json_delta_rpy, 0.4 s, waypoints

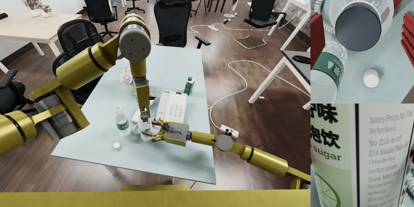R 406 39 97, 34 91 -22, 94 -35 0, 56. L 407 48 207, -1 0 -100, -96 -28 1, 50. Base. Head 0 50. Camera 63 2 685, 65 -1 -76, -1 -100 0

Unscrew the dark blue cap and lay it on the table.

{"right": {"position": {"x": -0.4, "y": -1.4, "z": -2.0}, "rotation": {"roll": -0.2, "pitch": -0.4, "yaw": -0.2}, "grip": 0.17}, "left": {"position": {"x": 0.6, "y": 1.0, "z": -9.3}, "rotation": {"roll": 0.1, "pitch": -0.2, "yaw": -0.1}, "grip": 0.13}}
